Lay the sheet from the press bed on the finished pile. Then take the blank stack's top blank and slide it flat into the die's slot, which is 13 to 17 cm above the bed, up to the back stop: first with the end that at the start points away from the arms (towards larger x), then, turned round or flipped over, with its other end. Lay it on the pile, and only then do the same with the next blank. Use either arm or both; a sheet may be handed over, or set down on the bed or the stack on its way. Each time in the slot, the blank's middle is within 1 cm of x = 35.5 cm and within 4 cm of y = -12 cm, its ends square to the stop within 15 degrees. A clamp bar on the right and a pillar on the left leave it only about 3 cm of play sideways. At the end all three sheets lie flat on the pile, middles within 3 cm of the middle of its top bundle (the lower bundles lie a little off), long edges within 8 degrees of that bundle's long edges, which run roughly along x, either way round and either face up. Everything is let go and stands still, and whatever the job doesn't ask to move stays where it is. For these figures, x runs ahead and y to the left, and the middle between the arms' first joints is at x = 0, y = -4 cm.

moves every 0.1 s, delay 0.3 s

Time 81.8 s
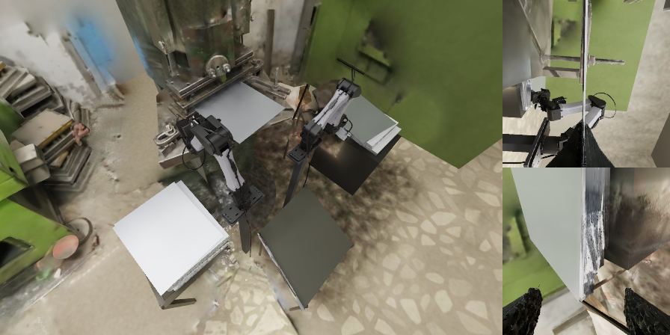C557 R640794516549564559445576464063 L460717460571498570497400500001

L496496503504500503499
L496496503504500504499
L497496503504500504499
L497496503503500504499
L506495495503499503499
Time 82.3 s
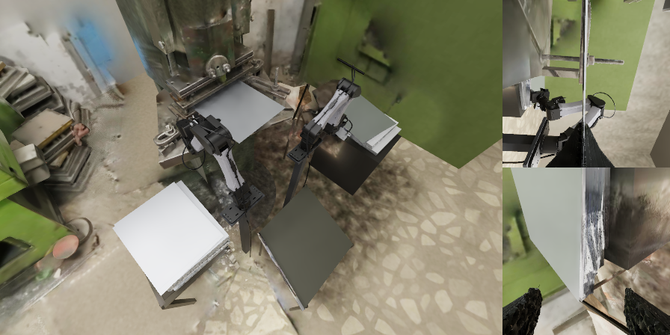C557 R640794516549564559445576464063 L460717460571498570497400500001

L515494486502499502499
L525493476502498502499
L532491469502497502499
L528490473502497502499
L527488475502496502499
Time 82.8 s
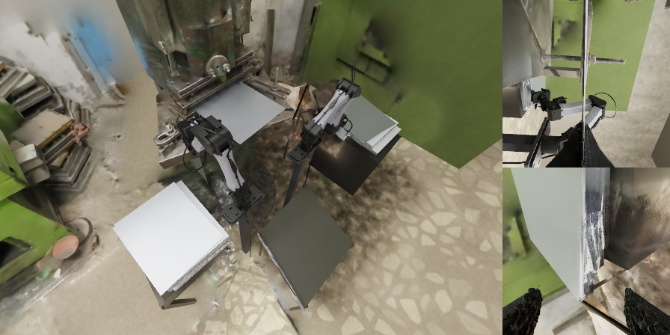C557 R640794516549564559445576464063 L461717458571498571497400500001

L526487476502494502499
L524487478504494503499
L523481478505494505499
L523475478505494505499
L517477484505494505499
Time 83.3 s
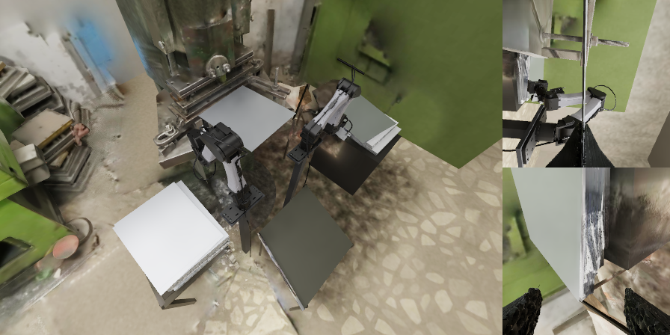C557 R640794516549564559445576464063 L474717446569499572494400503001

L516478486504495504499
L515482487501495501499
L517479485501495502499
L517474485503495503499
L514469488504495505499
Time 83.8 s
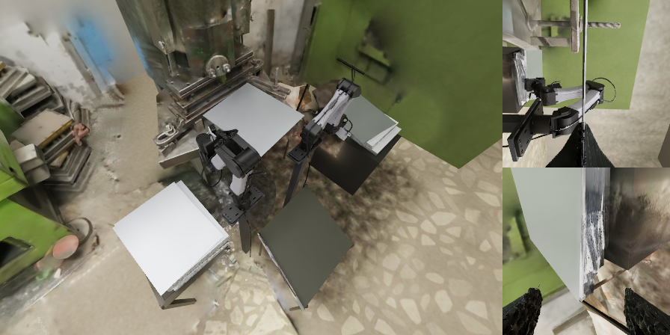C557 R640794516549564559445576464063 L482709436568498574500400497001

L513468489504494506499
L509461492507494509499
L505450496511494513499
L499444502515494517499
L496444504516494519499
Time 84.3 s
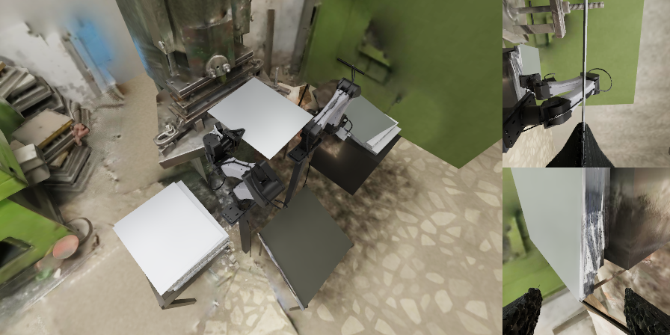C557 R640794516549564559445576464063 L491697427568498573507401491001

L495462506527494531499
L495479506538494544499
L495491506547494554499
L495492506552494560499
L495490506556494564499
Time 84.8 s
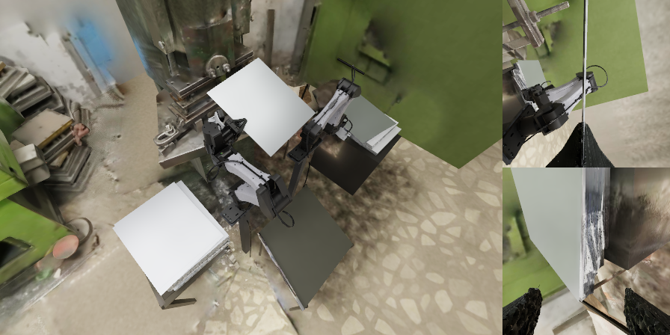C557 R640794516549564559445576464063 L493680425568499573529409471001

L495489506557494566499
L495489506558494566499
L495489506558494567499
L495488507559494567499
L495488507559495567499
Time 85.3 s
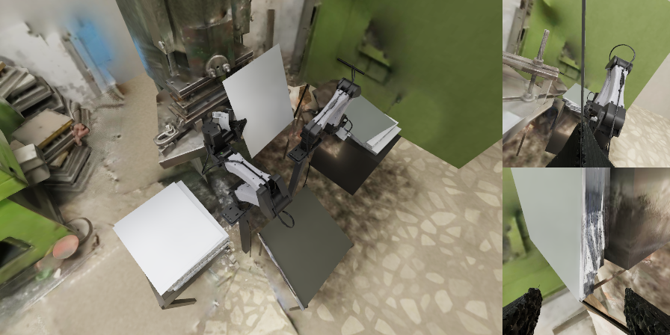C557 R640794516549564559445576464063 L494680424569501573570473434001

L495488507559495567499
L494488507559495567499
L491502510548494554499
L488517514537494541499
L487526515526494529499
